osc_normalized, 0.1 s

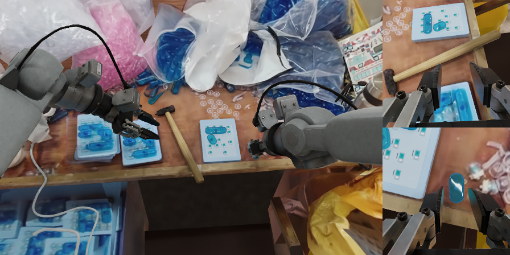R 579 -157 30, 42 10 -90, 23 -97 0, 31. L 604 91 103, 1 -68 -74, -100 2 -4, 32. Camera 103 40 837, 57 -4 -82, -7 -100 0

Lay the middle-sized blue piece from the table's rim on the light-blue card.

[0.005, 0.003, -0.027, -0.003, -0.004, 0.005, 0.36, 0.000, 0.000, 0.000, 0.000, 0.000, 0.000, 0.36]
